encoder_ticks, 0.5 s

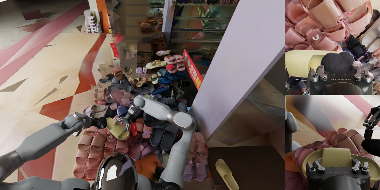R joints -130 -69 90 78 66 23 -69, 419 82 361, -38 61 -70, 61 73 31, 78. L joints 70 41 -41 -123 62 -39 -2, 466 202 402, 52 -28 -81, 63 76 14, 72. Camera -101 -65 1274, 70 -5 -71, -4 -100 3
566,1257,3077,2940,2801,2312,1267,78,2845,2513,1577,653,2753,1604,2020,72

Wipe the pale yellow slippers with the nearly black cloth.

577,1262,3079,2952,2803,2307,1273,50,2883,2564,1580,708,2893,1694,1818,46
